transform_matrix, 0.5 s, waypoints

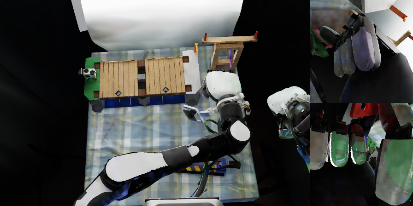R 404 -307 75, -33 30 -90, -94 0 34, 7, tips 51 92 63, 57 62 68, 29 84 -6, 46 77 -14, 60 74 -27. L 517 -146 37, 17 -25 -95, 99 8 15, 11, tips 25 -89 76, 28 -56 80, 19 -76 9, 36 -75 -1, 51 -74 -12. Camera 165 -7 924, 36 6 -93, 1 -100 -6
right matrix: -0.101 -0.940 -0.327 0.404 -0.954 -0.002 0.301 -0.307 -0.283 0.342 -0.896 0.075; gripper: 0.007; thumb: 0.051 0.092 0.063; index: 0.057 0.062 0.068; middle: 0.029 0.084 -0.006; ring: 0.046 0.077 -0.014; little: 0.060 0.074 -0.027
left matrix: -0.041 0.985 0.166 0.517 0.965 0.082 -0.247 -0.146 -0.257 0.150 -0.955 0.037; gripper: 0.011; thumb: 0.025 -0.089 0.076; index: 0.028 -0.056 0.080; middle: 0.019 -0.076 0.009; ring: 0.036 -0.075 -0.001; little: 0.051 -0.074 -0.012

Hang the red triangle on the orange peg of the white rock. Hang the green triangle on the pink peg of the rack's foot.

right gripper: 0.000
left matrix: -0.032 0.987 0.158 0.510 0.963 0.073 -0.258 -0.132 -0.266 0.144 -0.953 0.079; gripper: 0.022; thumb: 0.025 -0.090 0.076; index: 0.028 -0.055 0.081
